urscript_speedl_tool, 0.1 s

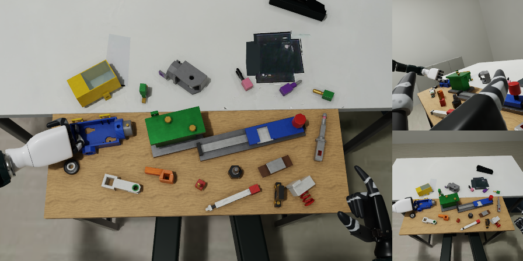R 311 854 132, -80 -31 52, 45 27 85, 98, tips 13 37 187, 33 150 185, 7 87 132, -14 98 127, -34 112 121. L -316 1002 289, 21 82 53, 95 -30 9, 24, tips 11 102 182, 1 135 195, 15 94 146, 37 102 140, 57 114 131. Camera 1017, 0 96 29, 100 0 0

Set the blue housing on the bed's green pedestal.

speedl(in_tool([0.000, 0.000, 0.000, 0.00, 0.00, 0.00]), a=5) # right
rq_move(0) # right
set_thumb([0.000, 0.000, 0.000]) # right
set_index([0.000, 0.000, 0.000]) # right
set_middle([0.000, 0.000, 0.000]) # right
set_ring([0.000, 0.000, 0.000]) # right
set_little([0.000, 0.000, 0.000]) # right
speedl(in_tool([0.003, -0.001, 0.013, 0.03, 0.01, -0.01]), a=5) # left
rq_move(202) # left
set_thumb([0.000, 0.000, 0.000]) # left
set_index([0.000, 0.000, 0.000]) # left
set_middle([0.000, 0.000, 0.000]) # left
set_ring([0.000, 0.000, 0.000]) # left
set_little([0.000, 0.000, 0.000]) # left
